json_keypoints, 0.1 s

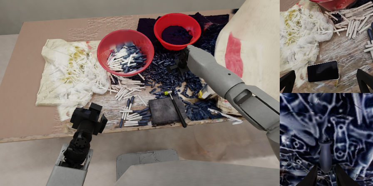R 664 -263 23, 6 0 -100, 96 26 6, 27. L 358 252 238, 77 0 -63, -33 -85 -41, 90. Base. Head -6 66. Camera 165 55 841, 41 -4 -91, -10 -100 0
{"right": {"points": [656.8, -263.9, 142.7, 641.8, -269.6, 21.5, 686.5, -257.3, 24.3]}, "left": {"points": [264.6, 251.1, 313.9, 339.5, 204.9, 215.6, 375.6, 298.2, 260.4]}, "base": [0.0, 0.0, 0.000], "head": [-0.101, 1.151]}

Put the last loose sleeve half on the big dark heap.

{"right": {"points": [651.6, -250.9, 161.7, 635.4, -256.7, 40.5, 681.9, -244.8, 43.2]}, "left": {"points": [264.7, 251.1, 313.5, 339.8, 205.0, 215.4, 375.7, 298.1, 260.1]}}
